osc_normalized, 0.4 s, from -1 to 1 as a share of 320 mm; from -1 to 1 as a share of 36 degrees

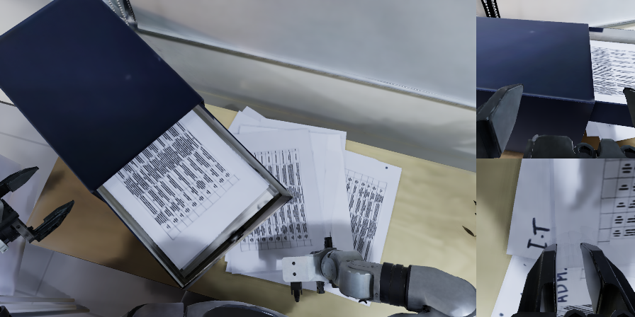R 165 -119 53, 8 17 -98, 95 28 12, 19. L 165 352 315, 84 -47 -26, -49 -87 1, 81. Camera 73 23 957, 30 7 -95, 21 -98 0

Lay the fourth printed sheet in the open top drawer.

[0.006, 0.002, -0.073, -0.031, 0.126, 0.014, 0.55, 0.000, 0.000, 0.000, 0.000, 0.000, 0.000, -1.00]
